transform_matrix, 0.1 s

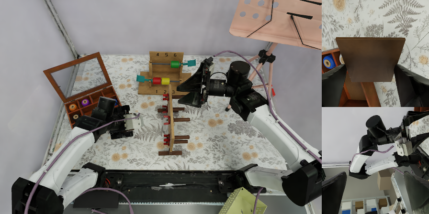R 240 -25 351, 18 98 -12, 9 -14 -99, 86. L 236 213 116, 42 -43 -80, -91 -16 -39, 75. Camera -125 44 896, 50 0 -87, 1 -100 1
right matrix: 0.978 0.093 0.185 0.240 -0.171 -0.139 0.975 -0.025 0.117 -0.986 -0.120 0.351; gripper: 0.086
left matrix: -0.037 -0.907 0.420 0.236 -0.889 -0.162 -0.429 0.213 0.457 -0.389 -0.800 0.116; gripper: 0.075

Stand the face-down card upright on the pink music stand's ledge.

right matrix: 0.979 0.093 0.183 0.240 -0.169 -0.139 0.976 -0.025 0.117 -0.986 -0.120 0.351; gripper: 0.087
left matrix: -0.386 -0.767 0.513 0.280 -0.751 -0.062 -0.657 0.143 0.536 -0.639 -0.552 0.202; gripper: 0.061
